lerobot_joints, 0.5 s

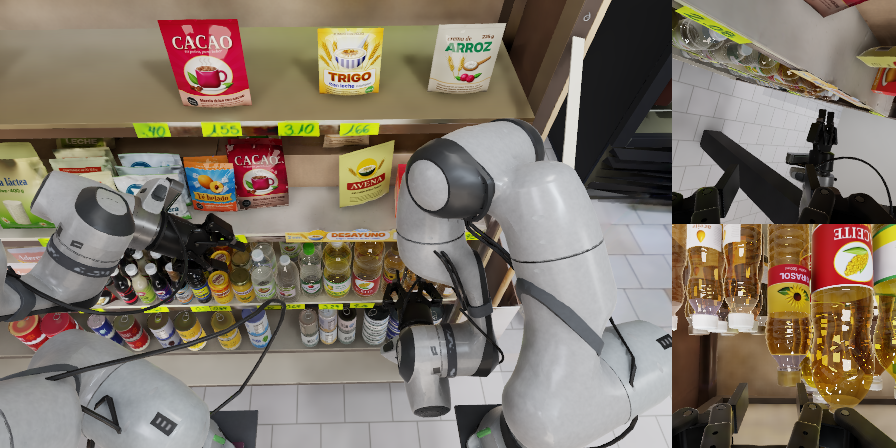R joints 23 48 18 -157 -142 76 3, 392 -156 -117, 98 -1 -21, 1 100 0, 45. L joints -29 -35 46 -169 -31 137 14, 326 228 85, 11 -70 -71, 29 -66 69, 58. Camera -197 34 872, 61 -2 -80, -3 -100 0
{"right_j1.pos": 23.4, "right_j2.pos": 48.2, "right_j3.pos": 17.5, "right_j4.pos": -156.5, "right_j5.pos": -141.6, "right_j6.pos": 75.7, "right_j7.pos": 2.9, "right_grip.pos": 50, "left_j1.pos": -28.8, "left_j2.pos": -34.7, "left_j3.pos": 46.1, "left_j4.pos": -169.1, "left_j5.pos": -30.7, "left_j6.pos": 137.1, "left_j7.pos": 14.4, "left_grip.pos": 66}

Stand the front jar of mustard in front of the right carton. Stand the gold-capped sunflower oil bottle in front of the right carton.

{"right_j1.pos": 23.4, "right_j2.pos": 48.2, "right_j3.pos": 17.5, "right_j4.pos": -156.5, "right_j5.pos": -141.6, "right_j6.pos": 75.6, "right_j7.pos": 2.9, "right_grip.pos": 50, "left_j1.pos": -21.3, "left_j2.pos": -30.2, "left_j3.pos": 40.4, "left_j4.pos": -168.0, "left_j5.pos": -32.1, "left_j6.pos": 136.0, "left_j7.pos": -5.2, "left_grip.pos": 65}
